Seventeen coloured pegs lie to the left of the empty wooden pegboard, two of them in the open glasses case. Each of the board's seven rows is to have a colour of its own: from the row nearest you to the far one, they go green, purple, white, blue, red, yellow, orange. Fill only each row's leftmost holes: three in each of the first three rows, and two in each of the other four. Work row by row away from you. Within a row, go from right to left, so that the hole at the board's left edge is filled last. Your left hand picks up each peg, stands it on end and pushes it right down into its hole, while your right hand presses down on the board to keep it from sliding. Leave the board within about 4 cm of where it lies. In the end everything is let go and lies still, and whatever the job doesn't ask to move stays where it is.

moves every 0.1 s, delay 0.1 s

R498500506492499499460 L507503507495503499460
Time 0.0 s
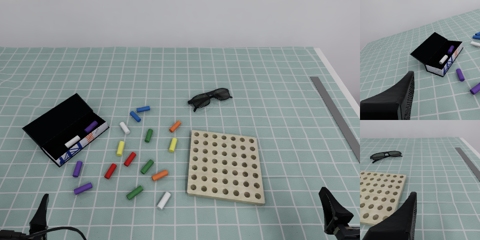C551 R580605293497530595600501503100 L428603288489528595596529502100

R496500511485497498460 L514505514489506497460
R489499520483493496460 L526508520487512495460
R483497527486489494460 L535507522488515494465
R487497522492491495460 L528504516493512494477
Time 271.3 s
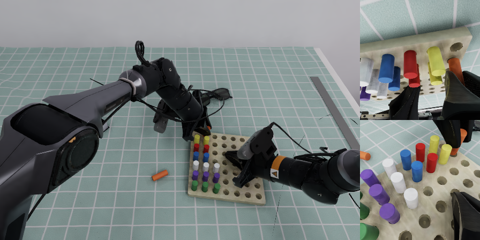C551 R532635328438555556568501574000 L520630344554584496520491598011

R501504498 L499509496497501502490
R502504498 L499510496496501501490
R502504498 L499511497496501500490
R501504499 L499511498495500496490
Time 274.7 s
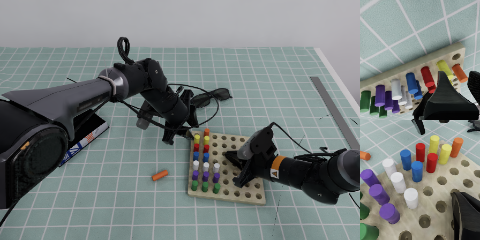C551 R532635328438555556568501574000 L508626340545589507540473588029

R501504498 L489493493522515511500
R501504499 L490493493522516510500
R502504499 L490493493521516510500
R502504498 L491494494521517509500
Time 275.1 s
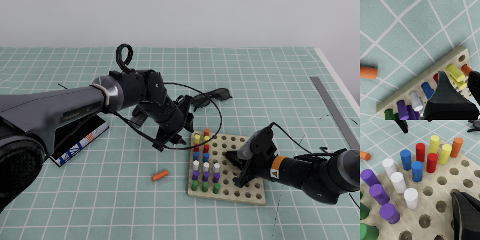C551 R532635328438555556568501574000 L504625336537591518556462573029

R501504498 L491493493521518509500
R501504499 L491493493521519509500
R501504499 L491493493521519509500
R501504499 L492493493520519509500
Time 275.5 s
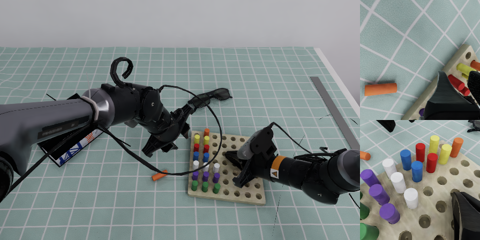C551 R532635328438555556568501574000 L500625332532590529573457554029

R501504498 L492493493520520509500
R502504499 L492493493519520509500
R501504499 L493493493519521508500
R501504499 L493493493519521508500
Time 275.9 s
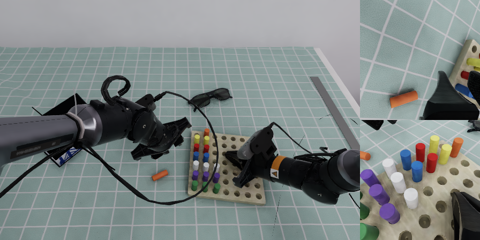C551 R532635328438555556568501574000 L495625329529588537586458531029

R502504499 L494493492519521507500
R502504498 L494493491519522507500
R501504499 L495493491519522507500
R501504499 L495493491518522507500
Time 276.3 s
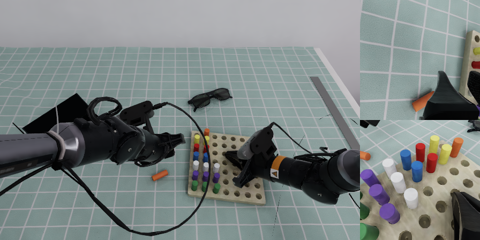C551 R532635328438555556568501574000 L491625325530584545593464505029

R501504499 L495494491518523506500
R501504498 L495494490518523506500
R502504499 L494494490517523505500
R501504499 L493494490517523505500
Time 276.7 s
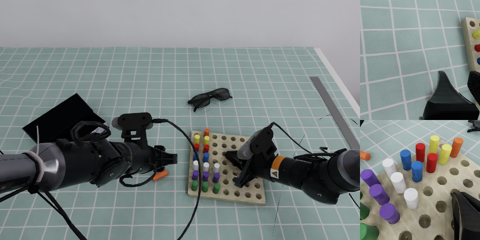C551 R532635328438555556568501574000 L488626321535579550594473478029

R501504499 L493495490517523505500
R501504499 L493495489517523505500
R502504498 L493496488516523504500
R502504498 L493496488516523503500
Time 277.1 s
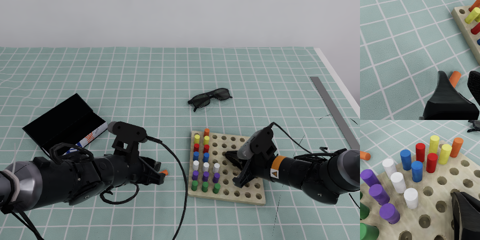C551 R532635328438555556568501574000 L484626316541574553587485453029

R501504499 L493497487516524503500
R502504499 L498496491512518502500
R501504498 L500497491510516501500
R501504499 L500498492509515500500
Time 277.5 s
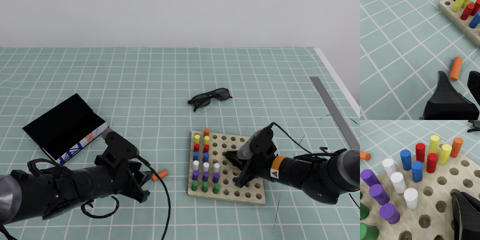C551 R532635328438555556568501574000 L481627313549570552577494436029

R502504499 L498499491509515500500
R501504498 L501498493507513500500
R501504499 L502501494505512499500
R502504499 L503503495504512499500
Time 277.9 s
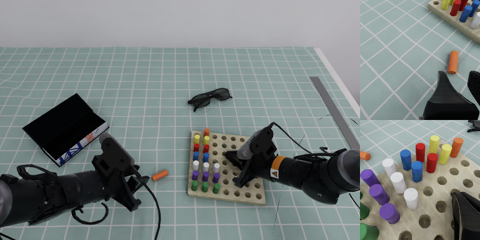C551 R532635328438555556568501574000 L479628311555567551568500427029

R501504498 L503506494504513499500
R501504499 L504506493504513499500
R502504498 L504505494504511499500
R502504498 L504502495502508498500
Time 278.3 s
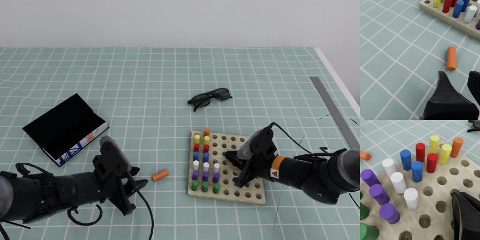C551 R532635328438555556568501574000 L479630310560565547559503420029

R501504499 L504500496501505498500
R501504499 L504499497500503498500
R501504498 L504499497
R501504498 L504499497
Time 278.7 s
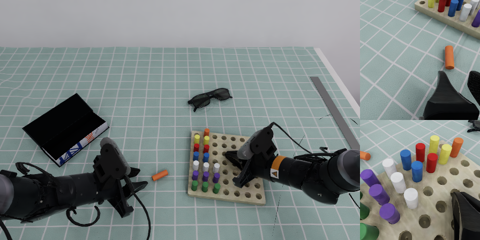C551 R532635328438555556568501574000 L479630310561564546557504418029

R501504499 L503499498
R501504498 L502500498
R501504498
R501504498
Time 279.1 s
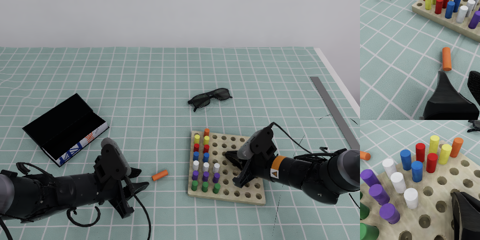C551 R532635328438555556568501574000 L480630309563564545556504417029

R501504498
R501504498
R501504498 L509505506500503501500
R501504498 L518510512499506501500
R501504498 L523513517499507501500
R501504498 L524514517499507500500
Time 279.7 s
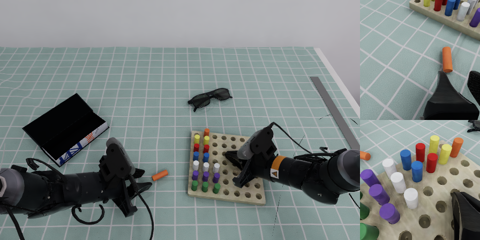C551 R532635328438555556568501574000 L483633312564565541553502415029

R501504498 L518514512499505500500
R501504498 L513513508499504500500
R501504498 L509506505
R501504498 L506501505
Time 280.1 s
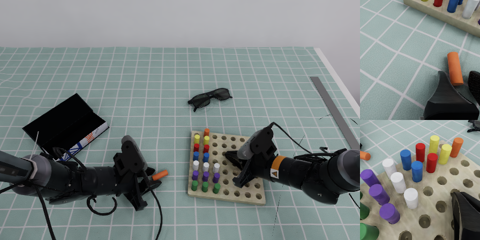C551 R532635328438555556568501574000 L487638314566566537550499413029

R501504498 L504499503
R501504498 L503499502
R501504498 L503499502501501501470
R501504498 L503499502502501501470
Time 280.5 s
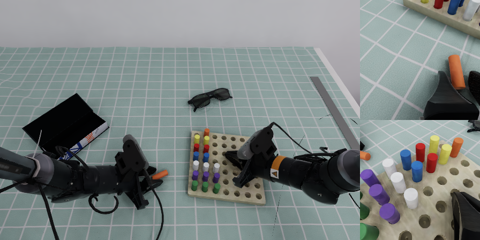C551 R532635328438555556568501574000 L488638315566566536549499413016

R501504498 L502499502501501501484
R501504498 L500499502501500501489
R501504498 L499499502501500501489
R501504498 L499500501501500501489
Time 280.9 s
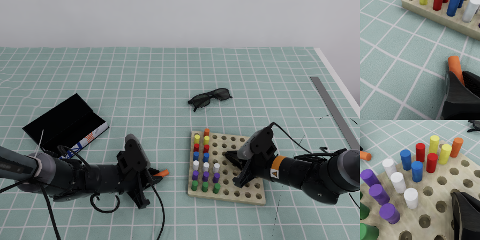C551 R532635328438555556568501574000 L488638315566566536549500413011

R501504498 L498492501500496500490
R501504498 L497485500500492500490
R501504498 L499482504497485500490
R501504498 L501483507493479499490
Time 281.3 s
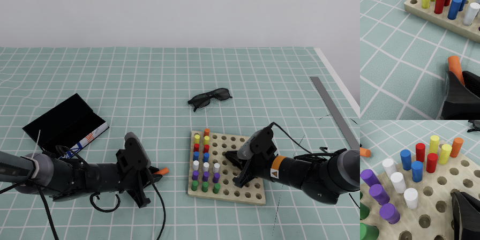C551 R532635328438555556568501574000 L488634316563566540553501415011

R501504498 L503487510489476498490
R501504498 L504487513489475497490
R501504498 L506487515489475495490
R501504498 L506487515489475494490
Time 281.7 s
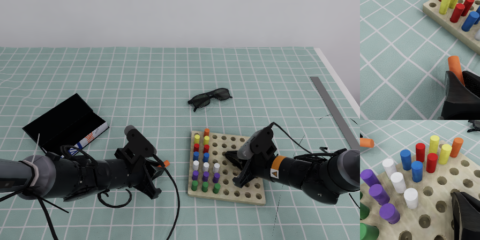C551 R532635328438555556568501574000 L490632319553571547572492431011

R501504498 L506488515489475493490
R501504498 L506488514489475493490
R501504498 L507489514488476493490
R501504498 L507489513488476492490
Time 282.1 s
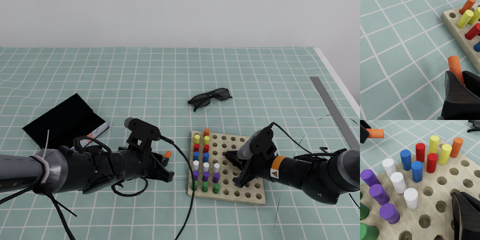C551 R532635328438555556568501574000 L492629323544574551586481453011

R501504498 L507490513488476492490
R501504498 L507493512488477492490
R501504498 L507495511487477492490
R501504498 L506496511486477491490
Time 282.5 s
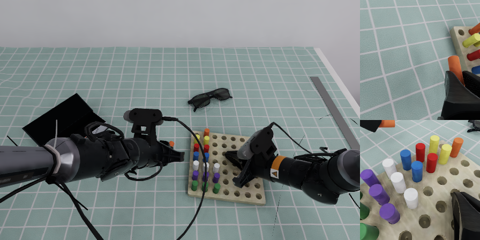C551 R532635328438555556568501574000 L494626328537577552593470478011

R501504498 L506496510486478491490
R501504498 L506496510486479491490
R501504498 L507496509487479491490
R501504498 L507496509487479491490
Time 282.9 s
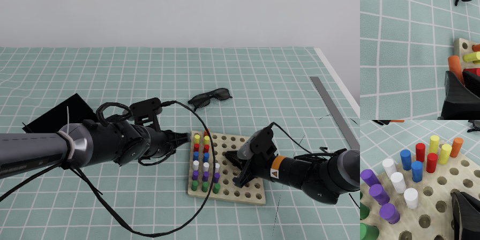C551 R532635328438555556568501574000 L497624331533581549591460506011

R501504498 L508496509486479490490
R501504498 L507496510486479490490
R501504498 L507496509485479490490
R501504498 L506497510485479490490
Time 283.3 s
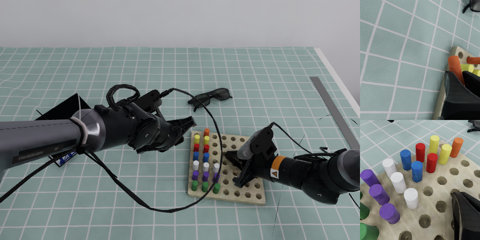C551 R532635328438555556568501574000 L500623334531584544583454530011

R501504498 L505497510485479490490
R501504498 L504497511485479490490
R501504498 L503497511485479490490
R501504498 L504497511484479490490
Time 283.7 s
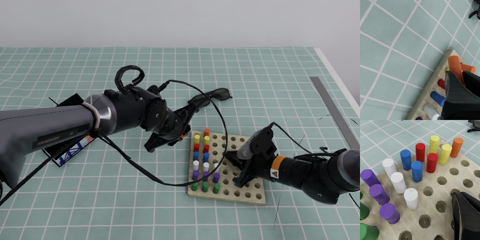C551 R532635328438555556568501574000 L503622337531587537569452554011

R501504498 L504497510484480490490
R501504498 L504497510484480490490
R501504498 L504497510483481490490
R501504498 L504497510483481489490
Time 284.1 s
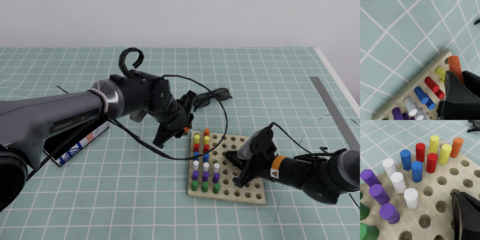C551 R532635328438555556568501574000 L505621340533590529552457574011

R501504498 L504498510483481489490
R501504498 L505498509482481489490
R501504498 L505498509482482490490
R501504498 L505498508481483490490
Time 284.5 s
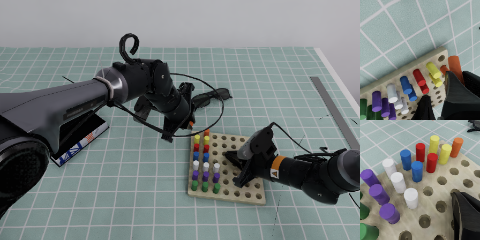C551 R532635328438555556568501574000 L508620343539590520532467589011

R501504498 L505499508481484490490
R501504498 L504500507480484489490
R501504498 L504501505479485490490
R501504498 L504502504478485490490
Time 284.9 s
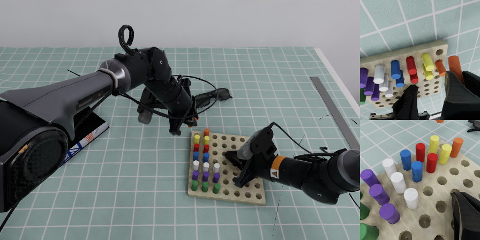C551 R532635328438555556568501574000 L510621346546588509514483598011

R501504498 L502501502485490493490
R501504498 L500501501491494496490
R501504499 L499500501496497498490
R501504498 L499499501498497499490
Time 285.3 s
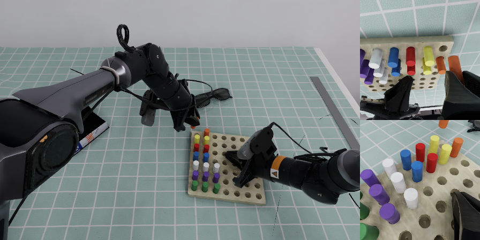C551 R532635328438555556568501574000 L512622346551586502506494600011

R501504499 L500503501499497499490
R501504498 L501506500
R501504498 L501508500
R502504499 L501507500
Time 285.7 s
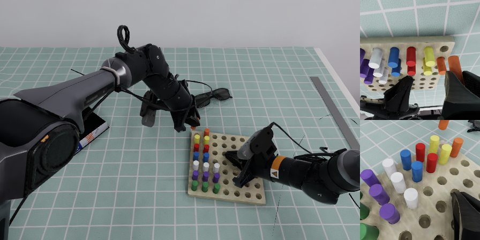C551 R532635328438555556568501574000 L512622346551586502505495600011

R501504499 L502507500
R501504499 L504508499
R501504498 L505509498
R501504498 L504509498
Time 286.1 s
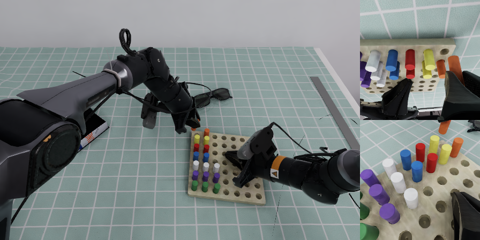C551 R532635328438555556568501574000 L512624346551586502504495600011

R501504499 L503507498
R501504498 L501504499
R501504498 L501502499
R501504499
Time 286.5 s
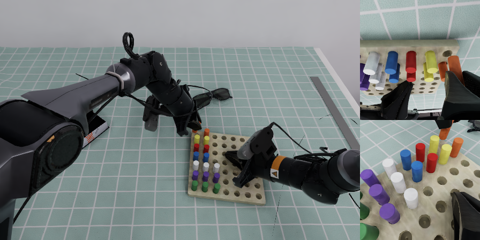C551 R532635328438555556568501574000 L513626345551586502504495600011

R501504498
R501504498
R502504499
R501504498
R501504498
R502504499
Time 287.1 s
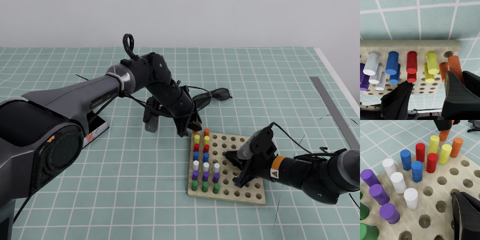C551 R532635328438555556568501574000 L513626345551586502503496600011

R501504498
R501504499 L500501500499501500490
R502504499 L500503499
R501504498 L500504499
R501504499 L500504501499500501490
R502504499 L500505500
R502504498 L500506500
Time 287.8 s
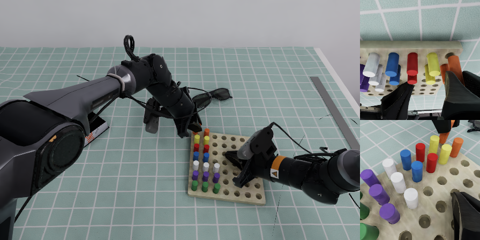C551 R532635328438555556568501574000 L513628345551586501503497600011

R501504499 L501505500
R501504499 L501505500
R502504499 L501505500499501501490
R501504498 L500505500
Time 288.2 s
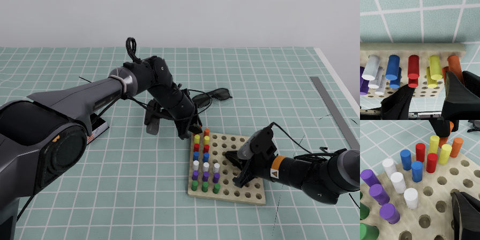C551 R532635328438555556568501574000 L514629345551586500503498600011

R501504499 L500504499
R502504499 L500504499
R501504498 L500505499
R501504498 L500507497498501501490
R502504499 L500509497
R501504498 L499510497498501500490
R501504498 L498511498498500494490
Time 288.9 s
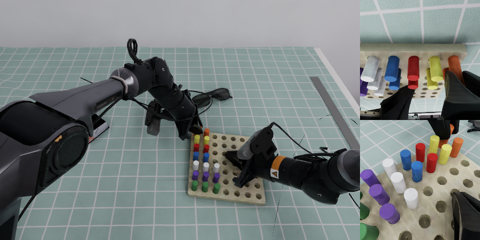C551 R532635328438555556568501574000 L514630344551586500503498600011

R502504499 L496510500498500489490
R501504499 L495507501497500487490
R501504499 L497504503497500488490
R501504499 L497503503497500492490
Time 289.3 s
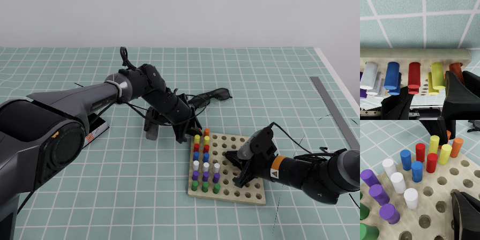C551 R532635328438555556568501574000 L514632345561579499503500600011

R501504498 L497503502498500496490
R501504499 L497503500
R501504499 L497503499
R501504498 L497503499
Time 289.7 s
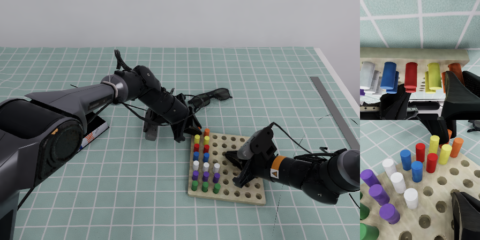C551 R532635328438555556568501574000 L514632345564577499502500600011

R502504498 L497503499
R501504499 L497503499
R501504499 L498503499
R501504499 L499503498
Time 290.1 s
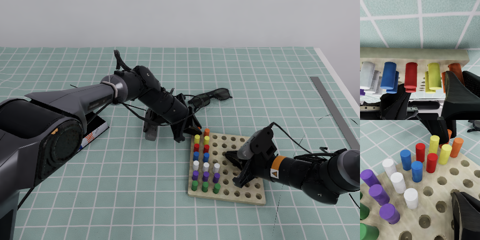C551 R532635328438555556568501574000 L514632345564576498502500600011

R501504499 L499502498
R501504498 L499502499500501501514
R501504498 L499502499500501501510
R501504499 L499502499500500501507
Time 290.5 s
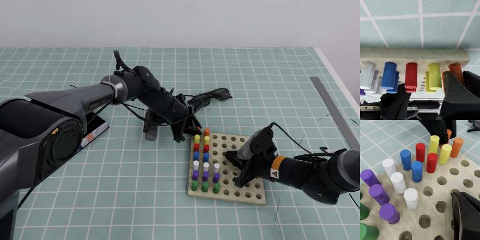C551 R532635328438555556568501574000 L514633345564577497503502600021

R501504498 L499498501
R501504498 L500496502
R501504499 L500496502
R501503499 L493486503
R501502499 L487477503
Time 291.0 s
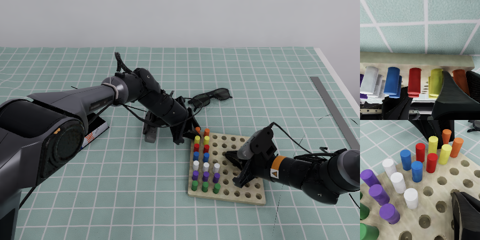C551 R532635328438555556568501574000 L513633344564577496503502600021

R501500499 L480469498501498500500
R500498500 L474465492500496499500
R500497500 L473467488500495499500
R499496501 L472471484499495500500
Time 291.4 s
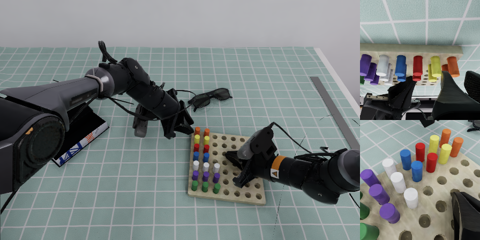C551 R532635328439556556568501573000 L505623343563577500500500600021

R498494502 L471475480498494500500
R497492502 L471477477498494500500
R499487501501500500500 L469482476497493500518
R499481502503500501500 L467485476497493500518
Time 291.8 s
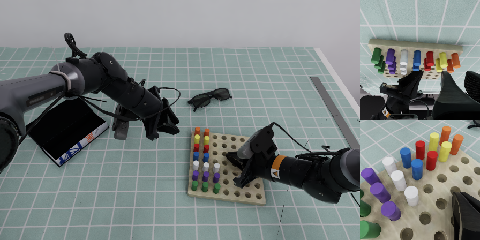C551 R533635327440559555568501573000 L496616335563578502494502600029

R499480502505500501500 L473490482497494500510
R506471499507502503500 L485493490498496500500
R512460497510504504500 L495495496
R509460501511503505500 L500497498
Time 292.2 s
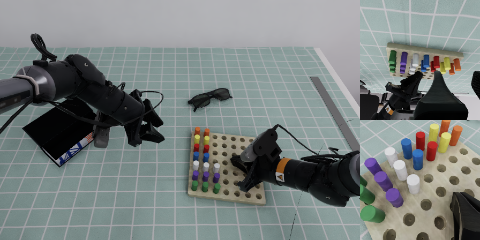C551 R537634323444562555571500571000 L489614331562578504489503599039

R511460502512504506540 L500497499
R513462500512505506540 L500498499
R514462499512505506529 L501498499
R510464502512504506510
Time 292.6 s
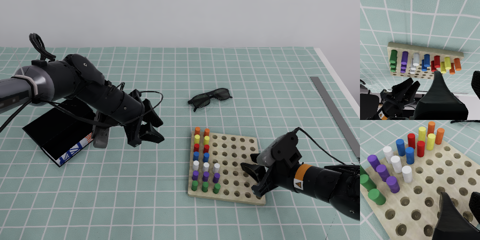C551 R544628319448560561575498566039 L489613331562578504489504599039

R507467504512503505500
R504469505511503505500
R503471505511502505500
R502473507510502505500
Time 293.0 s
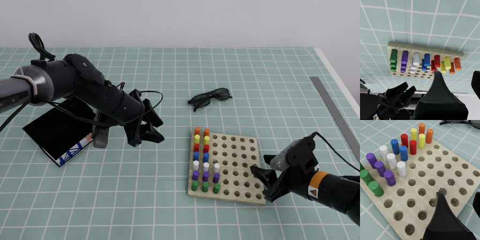C551 R549626317451558565578496562040 L489613331562578504489504599039

R502474508510502505500
R500474508510501505500
R500474508510501504500
R500474508510501504500
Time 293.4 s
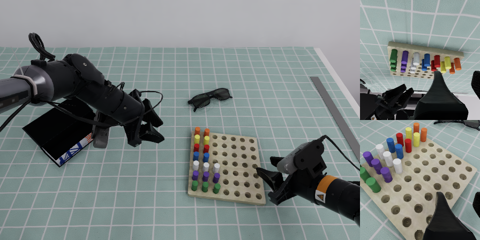C551 R552625315454558567580496559040 L489613331562578504489504599039

R498475509510500504500
R496477510509500504500
R495477511509499504500
R494477511509499504500
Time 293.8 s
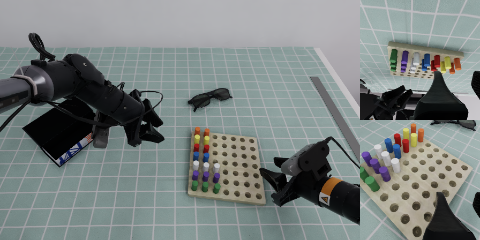C551 R553624315455557568581495558040 L489613331562578504489504599039

R493478511509498504500
R493478511509498504500
R494480510508499504500
R495484509507499504500
